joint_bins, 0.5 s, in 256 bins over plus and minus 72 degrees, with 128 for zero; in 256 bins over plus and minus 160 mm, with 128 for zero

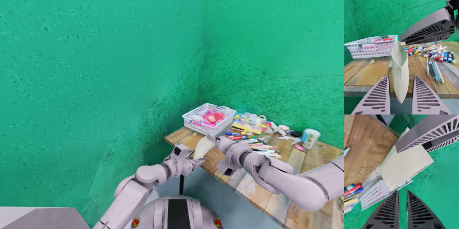R joints 9 -62 -157 -130 -87 -60 36, 314 -172 135, 91 23 -35, -4 88 47, 20. L joints 94 12 25 -112 0 27 -20, 273 -106 49, 66 -67 -35, -71 -70 0, 61. Base. Camera -239 26 589, 87 0 -50, 0 -100 0

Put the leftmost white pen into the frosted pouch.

135 110 122 119 117 139 128 45 130 129 127 125 128 129 128 180 128 128 128
